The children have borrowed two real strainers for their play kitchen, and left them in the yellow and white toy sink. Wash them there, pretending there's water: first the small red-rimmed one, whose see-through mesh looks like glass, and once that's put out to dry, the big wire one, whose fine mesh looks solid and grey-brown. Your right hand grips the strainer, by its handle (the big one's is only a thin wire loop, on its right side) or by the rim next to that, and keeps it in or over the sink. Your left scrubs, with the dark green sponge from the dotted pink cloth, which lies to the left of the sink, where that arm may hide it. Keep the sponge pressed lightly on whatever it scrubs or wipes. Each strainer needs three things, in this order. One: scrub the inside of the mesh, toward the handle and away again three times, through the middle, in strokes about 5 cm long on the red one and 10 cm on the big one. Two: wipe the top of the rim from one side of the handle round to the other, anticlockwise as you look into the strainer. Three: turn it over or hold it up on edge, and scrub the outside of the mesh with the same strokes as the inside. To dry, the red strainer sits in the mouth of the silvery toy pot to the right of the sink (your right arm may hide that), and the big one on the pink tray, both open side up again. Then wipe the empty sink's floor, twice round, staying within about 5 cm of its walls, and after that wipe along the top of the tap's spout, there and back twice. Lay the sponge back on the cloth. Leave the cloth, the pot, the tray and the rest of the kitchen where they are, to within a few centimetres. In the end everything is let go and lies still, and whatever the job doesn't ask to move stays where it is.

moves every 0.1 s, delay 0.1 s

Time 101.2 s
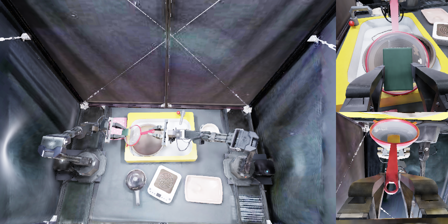C564 R480761344402516512511492599015 L445777347597524496494505400034

R499493496 L504503492499502504490
R499493496 L511495493501502513490
R499493495 L519488493503502520490
R499492496 L526482493504504521490
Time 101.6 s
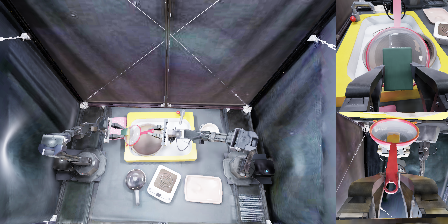C564 R480761344402516512511492599015 L445778347596529498497503400034

R499493495 L528482491504504520490
R499494495 L528482490504504518490
R499493495 L520490491503504513490
R499492495 L512495494503503509490
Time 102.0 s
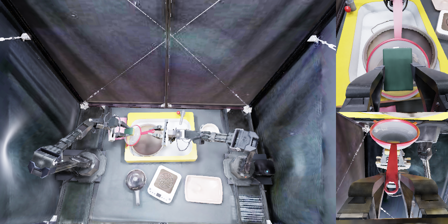C564 R480761344402517512511492599015 L453772346586551498495504400034

R499492495 L498507495500502499490
R499493495 L488514496498501490490
R499492495 L480520497495500484490
R499492495 L475525497494499482490
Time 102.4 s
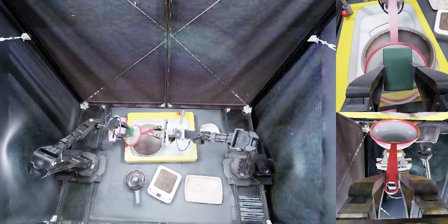C564 R480761344402517512511492599015 L453772345589546496492507401034

R499492496 L476526496494500482490
R499492496 L479527494494500483490
R499493496 L485521492495500488490
R499494496 L490515491495501493490
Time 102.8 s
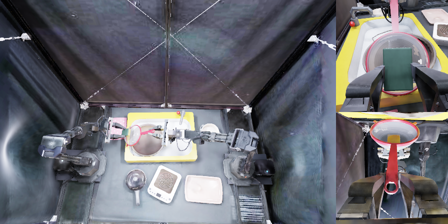C564 R480761344402517512511492599015 L445777347597523496495506400034

R499493496 L492500494498501501490
R499494496 L490488497501502507490
R499493496 L477475498502501507490
R499493496 L464468501502500505490
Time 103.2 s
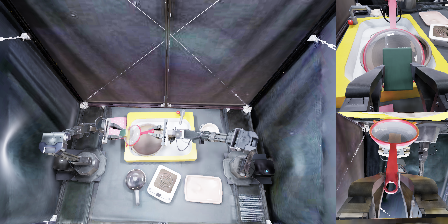C564 R480761344402517512511492599015 L442777346597524494493503400034

R500494497 L466477501
R500494498 L476488499501501500490
R500492498 L489496496
R500493498 L496500496499501499490
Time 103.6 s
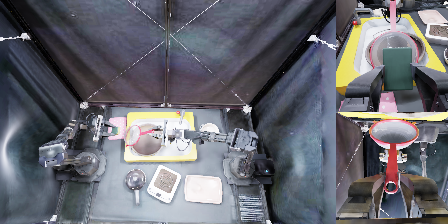C564 R479761343402517512510492599015 L432769346596526495494504400034

R500493499 L499501498
R500493498
R500493499 L500501498
R500492499
R500494499 L500501498
R500492499 L500501498
R500493499
R500493499
R500493499
R500493499
R500493499
R500494500
R500493500
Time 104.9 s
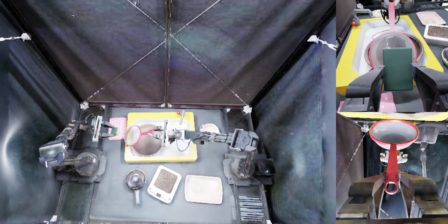C564 R479761343402517511510491599015 L431769346597525494493504400034

R500493498
R500493499
R500493499
R506482499501500503490
R512470498501500505490
R522460494484505512490
R529458490466510518490
R532466490455512521490
R532475492451512522490
